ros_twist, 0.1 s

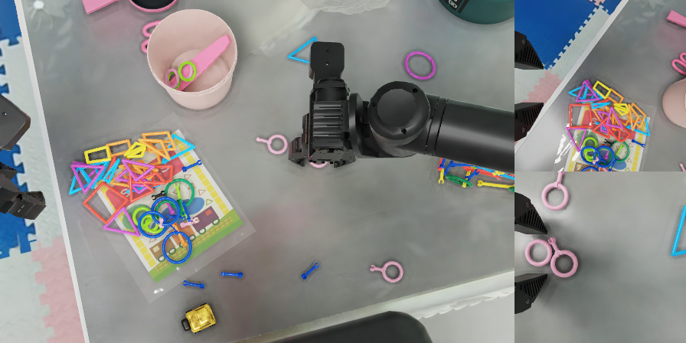R 379 -140 11, 0 1 -100, -28 -96 -1, 50. L 404 304 194, 17 -5 -98, -81 -58 -11, 41. Camera 154 27 1110, 20 -5 -98, -25 -97 0

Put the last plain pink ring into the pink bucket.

right_twist: {linear: {x: 0.000, y: 0.004, z: -0.009}, angular: {x: 0.00, y: 0.00, z: 0.00}}
right_gripper: {position: 0.049}
left_twist: {linear: {x: 0.000, y: 0.000, z: 0.000}, angular: {x: 0.00, y: 0.00, z: 0.00}}
left_gripper: {position: 0.042}
